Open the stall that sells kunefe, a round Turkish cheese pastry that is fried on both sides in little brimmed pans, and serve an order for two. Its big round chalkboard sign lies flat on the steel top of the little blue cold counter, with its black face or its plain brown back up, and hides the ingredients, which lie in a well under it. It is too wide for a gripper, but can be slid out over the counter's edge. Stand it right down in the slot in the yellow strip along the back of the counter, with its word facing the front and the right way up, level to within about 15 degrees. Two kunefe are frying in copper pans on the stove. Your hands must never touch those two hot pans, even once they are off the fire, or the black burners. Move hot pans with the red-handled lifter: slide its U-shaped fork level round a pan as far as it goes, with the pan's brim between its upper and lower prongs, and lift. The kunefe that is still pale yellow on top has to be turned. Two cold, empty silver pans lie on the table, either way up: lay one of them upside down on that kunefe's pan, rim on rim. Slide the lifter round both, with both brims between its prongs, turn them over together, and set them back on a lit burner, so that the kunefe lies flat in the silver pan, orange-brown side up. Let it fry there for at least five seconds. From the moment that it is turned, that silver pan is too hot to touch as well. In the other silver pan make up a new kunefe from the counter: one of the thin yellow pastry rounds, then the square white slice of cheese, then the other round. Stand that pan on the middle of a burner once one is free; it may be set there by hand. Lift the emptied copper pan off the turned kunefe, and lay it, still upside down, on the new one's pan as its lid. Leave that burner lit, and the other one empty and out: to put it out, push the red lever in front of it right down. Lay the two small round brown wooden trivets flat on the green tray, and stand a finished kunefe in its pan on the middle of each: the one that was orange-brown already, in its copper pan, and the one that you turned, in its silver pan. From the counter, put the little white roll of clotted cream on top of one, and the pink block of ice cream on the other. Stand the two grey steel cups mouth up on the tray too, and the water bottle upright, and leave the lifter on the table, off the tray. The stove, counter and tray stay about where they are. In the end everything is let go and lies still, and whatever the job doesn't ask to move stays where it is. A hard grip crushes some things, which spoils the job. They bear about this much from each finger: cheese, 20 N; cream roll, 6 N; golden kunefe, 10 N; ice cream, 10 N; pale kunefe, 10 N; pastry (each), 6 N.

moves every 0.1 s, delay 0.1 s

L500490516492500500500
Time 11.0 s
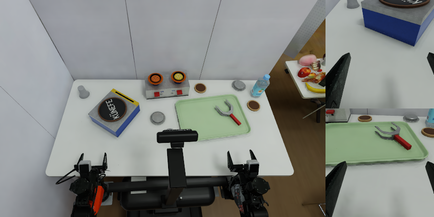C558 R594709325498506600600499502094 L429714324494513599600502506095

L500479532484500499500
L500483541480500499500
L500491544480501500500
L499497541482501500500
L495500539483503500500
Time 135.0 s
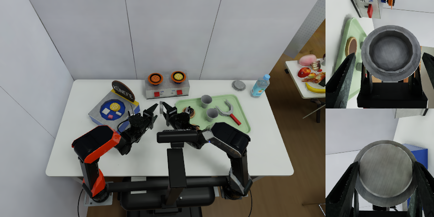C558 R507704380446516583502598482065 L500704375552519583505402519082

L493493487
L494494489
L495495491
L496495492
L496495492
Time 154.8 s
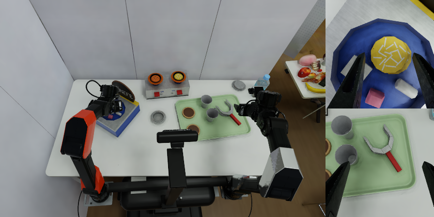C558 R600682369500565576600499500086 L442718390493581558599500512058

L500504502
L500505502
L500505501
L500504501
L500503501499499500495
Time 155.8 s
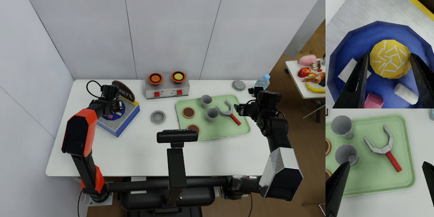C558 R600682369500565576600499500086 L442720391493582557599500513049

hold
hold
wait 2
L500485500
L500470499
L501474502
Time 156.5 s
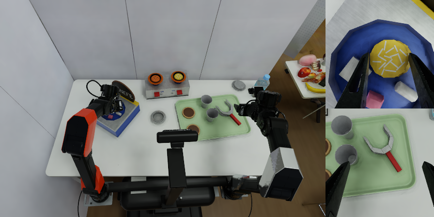C558 R600682369500565576600499500086 L442716390492583555599500513048

L500485502
L500496500
hold
hold
hold
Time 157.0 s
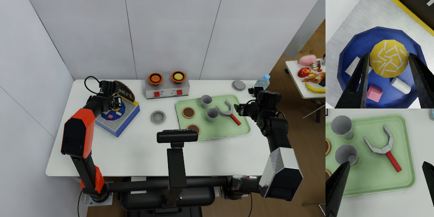C558 R600682369500565576600499500086 L442712391493582557599500513048

L515498497500505500500
L530497495500511500500
L536497494500513500500
L536497494501514500500
L538498493500515500500
L536499494500513499500
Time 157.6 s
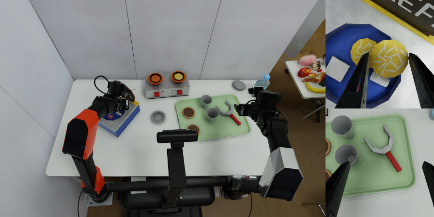C558 R600682369500565576600499500086 L456712389502582557600501495048

L537500494500513499500
L539504494500514500500
L537504494500514500500
L537506494500514499500
L538506495500514499500
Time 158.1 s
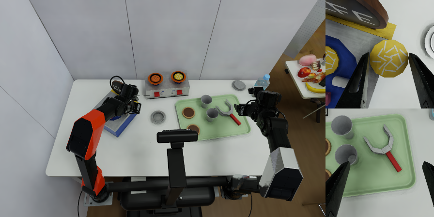C558 R600682369500565576600499500086 L472713386514582555596501473048

L537507494500513499500
L537509494500513500500
L538510494500514500500
L537510494500514499500
L523507497500508499500
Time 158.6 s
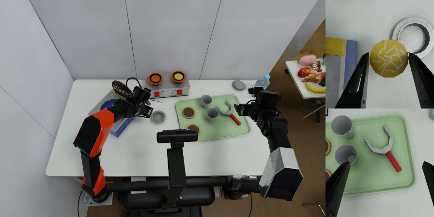C558 R600682369500565576600499500086 L489717383527582551588501453048

L518507498500506500500
L519507498500507500500
L521508496500507499500
L517508497500506499500
L514506497500505499500
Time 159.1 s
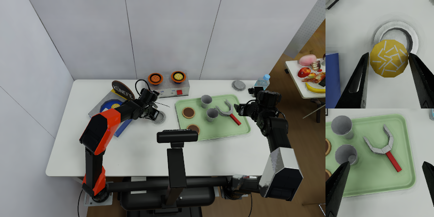C558 R600682369500565576600499500086 L497720383531582548583501445048

L509504498500503500500
L507505498
L506506499500502500500
L506507499
L505508499500502500500
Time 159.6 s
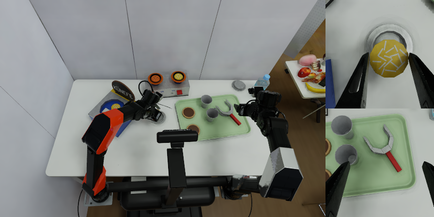C558 R600682369500565576600499500086 L499722383532582547582501443048

L505507498
L504506498
L503504499
L503502499
L503501499
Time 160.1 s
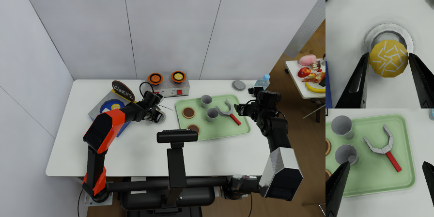C558 R600682369500565576600499500086 L500724382533582547582501442048

L502500499
L502501499
L503500499
L502500499
hold
hold
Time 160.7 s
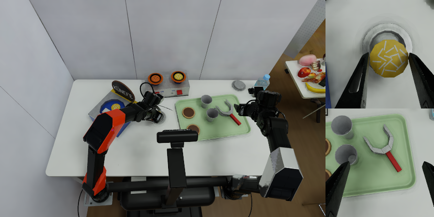C558 R600682369500565576600499500086 L500724382533582547581501442048

hold
L502508502
L503514503499501499500
L503517502
L501514502
L500510502
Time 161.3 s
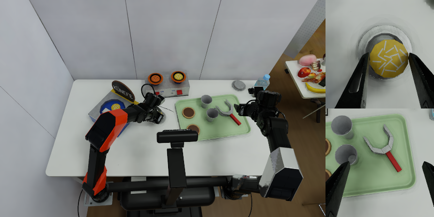C558 R600682369500565576600499500086 L502729383535582546580500440048

L500509502
L500509502
L500509502
L500507502
L500506502
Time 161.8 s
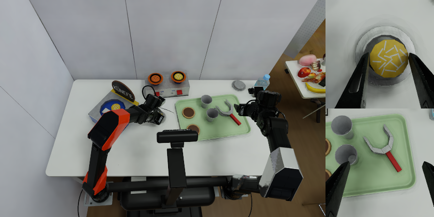C558 R600682369500565576600499500086 L502732383535582546580500440048

L500505502
L499504501500500501507
L499502500500500501507
L498501501500499500505
L498501501
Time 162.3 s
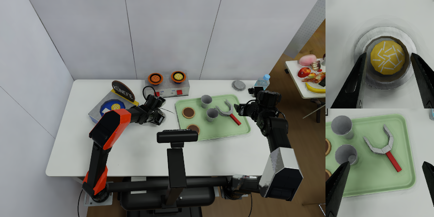C558 R600682369500565576600499500086 L503733384535582546580500440054

L498500501
hold
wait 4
L496487496
L492475492
L486467491501496499500
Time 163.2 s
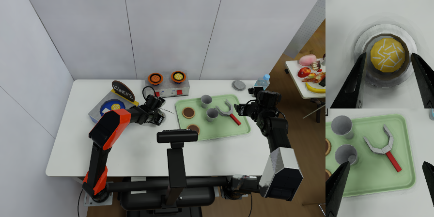C558 R600682369500565576600499500086 L501731382534583545580500440054

L482464492502492499500
L476473496501486500500
L473480499501482500500
L472486501501481500500
L472488501501481500500
